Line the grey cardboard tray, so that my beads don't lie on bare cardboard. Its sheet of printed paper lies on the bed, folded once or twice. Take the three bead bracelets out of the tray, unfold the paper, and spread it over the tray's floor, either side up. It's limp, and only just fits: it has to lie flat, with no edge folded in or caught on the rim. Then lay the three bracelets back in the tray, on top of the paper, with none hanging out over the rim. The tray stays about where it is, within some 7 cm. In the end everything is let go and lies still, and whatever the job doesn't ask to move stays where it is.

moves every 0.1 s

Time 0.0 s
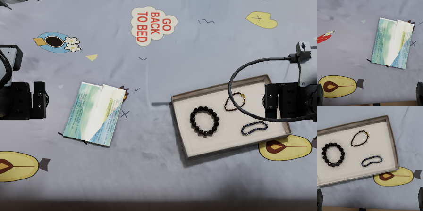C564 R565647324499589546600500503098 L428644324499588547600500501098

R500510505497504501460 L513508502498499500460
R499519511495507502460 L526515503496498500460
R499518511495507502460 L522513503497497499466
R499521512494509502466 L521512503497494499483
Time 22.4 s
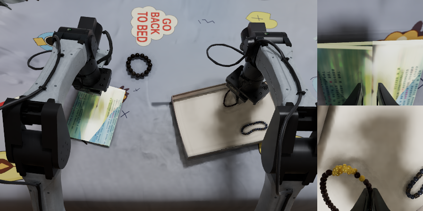C564 R557700350499600496566498425006 L453704356500600505598501481018

R523472510504507500495 L501487468514500498500
R529486508503508499495 L502494479507500499500
R533495507502510499495 L502504489503499499500
R539499505500511500495 L503510492
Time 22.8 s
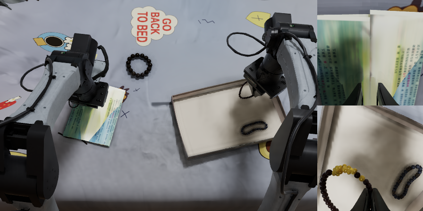C564 R568694352499600501557501418006 L452705349501599512598501481018

R543502505499512500495 L503503494
R542508506499512500495 L504495498
R540514506497512500495 L504490500503500499500
R540515505496512501495 L505489501503500499500
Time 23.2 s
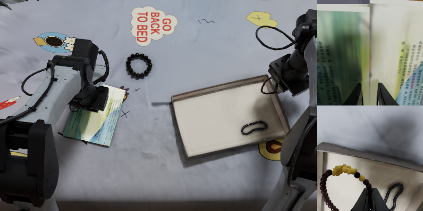C564 R583692353500600503545503411006 L452708348501599511598501481018

R541514506497512501495 L505489501503500499500
R542513506497513501495 L505489501503500499500
R539522505497512501495 L504490501503500499500
R537531505497512501495 L503494500
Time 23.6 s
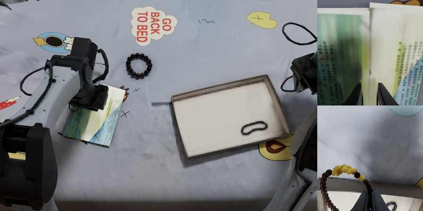C564 R597693354500600502533502406006 L452705349501599514598501482018

R526532504497509501495 L503498500
R515538505498506501495 L502501499
R506543506498503500495
R499546500496501502495
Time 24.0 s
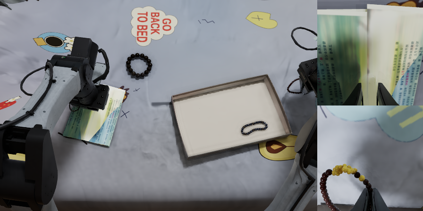C564 R603701356501600505528504404006 L453705348501599514598501482018

R496544495494501503495
R496533496494501502495
R496526497495501502495
R497522498495501502520
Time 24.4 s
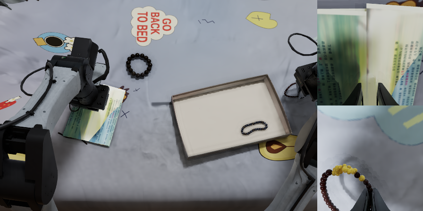C564 R602705356501600504528504404008 L453705348502599514598501481018

R497522497495501502520
R496506497495501502514
R495491497495501502500
R498488500497501501500
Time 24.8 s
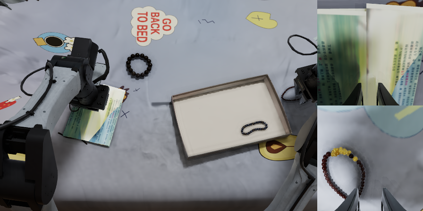C564 R602703354499600500527500404025 L453705348502599514598501481018

R492482501501501499514
R480483492500500500514
R470476485499500500506
R462475482
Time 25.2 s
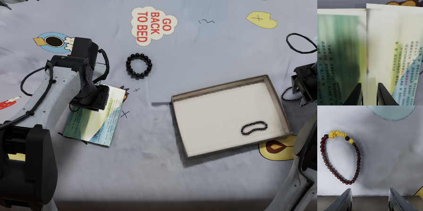C564 R597699350498600499527499404038 L453705348502599514598501481018

R459480482
R458489479
R470495487
R470498486
